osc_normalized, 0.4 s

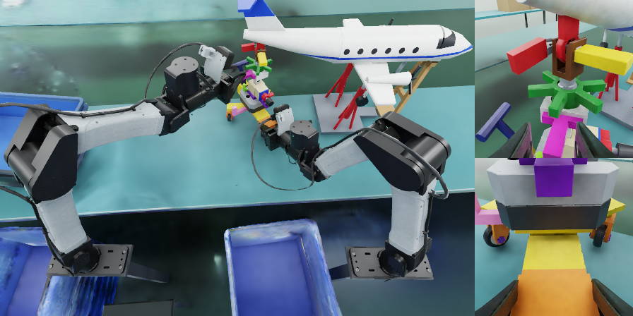R 419 -95 61, 83 48 -27, 50 -87 0, 50. L 453 6 243, 71 -69 -12, -70 -72 0, 32. Camera -85 -3 714, 49 1 -87, 1 -100 -1

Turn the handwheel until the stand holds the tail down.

[0.000, 0.000, 0.000, 0.000, 0.000, 0.000, 0.23, 0.093, -0.108, -0.004, 0.006, -0.009, -0.439, 0.35]
